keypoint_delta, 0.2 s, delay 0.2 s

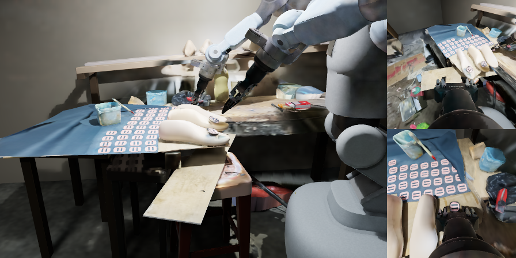R -9 451 1441, -36 93 8, 21 0 98, 56. L 107 281 913, -51 82 27, 46 0 89, 62. Camera 463, 0 36 93, 100 0 0

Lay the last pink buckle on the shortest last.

R501492500503500518495500480 L500500500502500504498500496
